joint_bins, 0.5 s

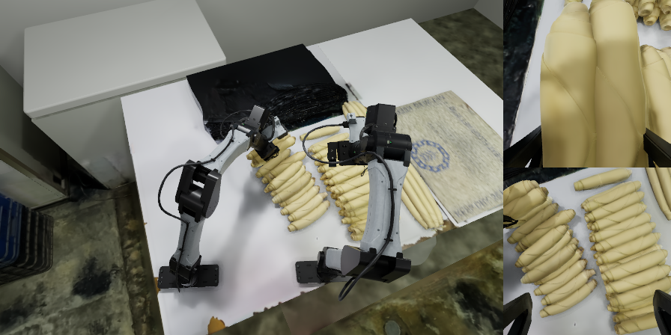R joints -12 77 98 -83 -7 -12, 280 -267 311, 47 2 -88, 4 -100 0, 98. L joints -30 121 103 -42 15 26, 433 -67 122, 27 -46 -84, -86 -51 0, 65. Camera -129 26 985, 49 -2 -87, -4 -100 0

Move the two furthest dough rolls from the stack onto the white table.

128 128 128 128 128 128 255 156 101 90 126 143 162 165
